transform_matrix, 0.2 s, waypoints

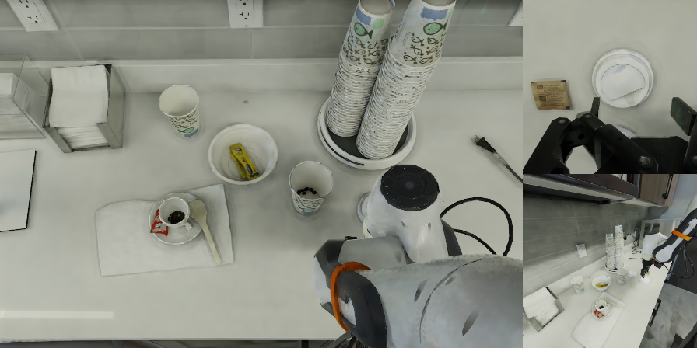R 463 -28 71, 3 -14 -99, -13 98 -14, 80. Camera 204 157 893, 44 7 -89, 14 -99 -1
matrix: -0.991 -0.130 0.028 0.463 -0.133 0.982 -0.136 -0.028 -0.010 -0.139 -0.990 0.071; gripper: 0.080

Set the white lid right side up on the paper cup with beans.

matrix: -0.990 -0.140 0.010 0.456 -0.141 0.989 -0.052 -0.032 -0.002 -0.053 -0.999 0.068; gripper: 0.089
